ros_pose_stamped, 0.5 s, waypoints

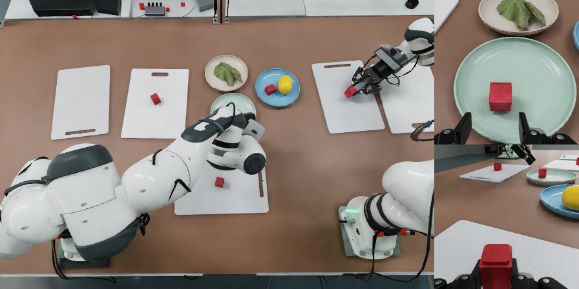R 527 -563 54, -46 79 -41, 87 50 -2, 32. L 349 -30 73, 66 13 -74, 18 -98 -1, 55. Camera -92 26 1038, 36 1 -93, -1 -100 -1
right_pose: {position: {x: 0.5270, y: -0.5630, z: 0.0536}, orientation: {x: -0.424, y: -0.725, z: -0.264, w: 0.474}}
right_gripper: {position: 0.0317}
left_pose: {position: {x: 0.3495, y: -0.0299, z: 0.0732}, orientation: {x: -0.929, y: -0.084, z: -0.359, w: 0.037}}
left_gripper: {position: 0.0548}

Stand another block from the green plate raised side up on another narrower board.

right_pose: {position: {x: 0.5357, y: -0.5632, z: 0.0538}, orientation: {x: -0.411, y: -0.728, z: -0.270, w: 0.478}}
right_gripper: {position: 0.0002}
left_gripper: {position: 0.0553}
